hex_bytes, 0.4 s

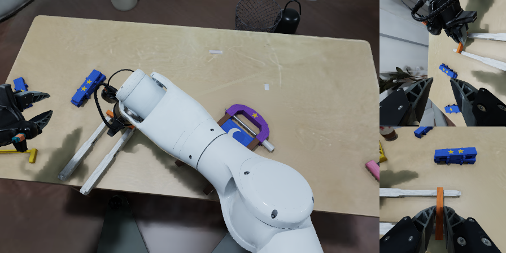R -195 706 342, -43 87 24, 51 2 86, 11. L -337 568 315, 32 61 72, -4 77 -63, 35. Camera 745, 0 91 41, 100 0 0

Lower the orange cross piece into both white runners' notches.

7D280384B800800800FFF8008008008008008008AB
